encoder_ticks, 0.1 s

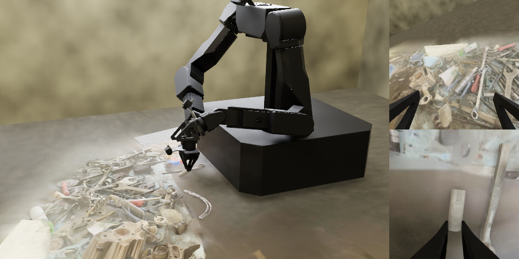R joints -38 7 95 -70 -101 -63 25, 314 -8 44, 5 0 -100, 0 -100 0, 18. L joints -5 -12 -4 105 -6 -2 -31, 440 240 290, 93 2 -36, -10 -95 -31, 99. Camera 891 1694 876, -32 -88 -34, -94 34 0
1615,2123,3125,1253,898,1329,2332,18,1997,1912,2000,3241,1977,2026,1697,99

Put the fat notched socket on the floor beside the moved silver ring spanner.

1628,2119,3130,1271,901,1339,2327,15,1997,1909,2002,3244,1981,2023,1694,99
